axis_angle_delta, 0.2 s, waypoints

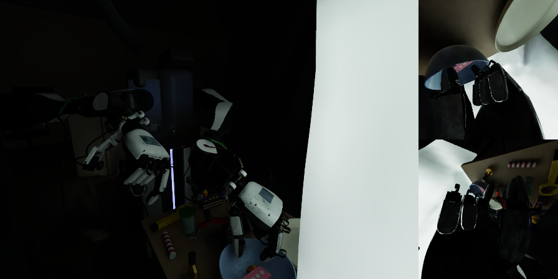R 397 -248 173, -9 41 -91, -98 -21 0, 35, tips 49 100 62, 50 41 68, 27 74 -2, 39 71 -18, 48 69 -36. L 588 -78 67, 39 -42 -82, 74 67 0, 26, tips 33 -105 64, 36 -43 72, 25 -74 9, 40 -72 -4, 57 -69 -15. Camera 821 -345 411, -81 53 -25, 55 84 0

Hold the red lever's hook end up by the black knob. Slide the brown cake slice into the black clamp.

right position: 0.0 0.0 0.0; rotation: 0.92 -0.20 -0.34 0.1; gripper: 4.0; thumb: 0.0 -0.1 0.0; index: 0.0 0.0 0.0
left position: 0.0 0.1 0.0; gripper: 3.4; thumb: 0.0 0.0 0.0; index: 0.0 0.0 0.0
